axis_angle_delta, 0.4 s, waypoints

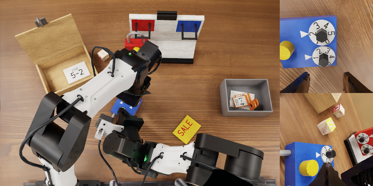R 243 85 78, 86 25 -44, 51 -40 76, 0. L 293 43 82, 3 -2 -100, 85 -53 3, 36. Camera 12 24 910, 33 0 -94, -2 -100 -1

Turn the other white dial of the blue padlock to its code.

right position: 0.0 0.0 0.0
left position: -0.6 0.0 -3.5; rotation: 0.48 0.85 -0.19 2.7; gripper: 3.6
